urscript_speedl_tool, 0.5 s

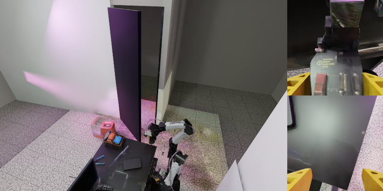R 58 1249 948, -48 88 -2, 0 2 100, 57. L 139 1472 686, -77 51 39, 46 2 89, 55. Camera 1519, 0 58 81, 100 0 0

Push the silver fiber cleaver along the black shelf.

speedl(in_tool([0.000, 0.000, 0.000, 0.00, 0.00, 0.00]), a=5) # right
rq_move(98) # right
speedl(in_tool([0.001, 0.000, 0.001, -0.01, 0.01, 0.00]), a=5) # left
rq_move(216) # left
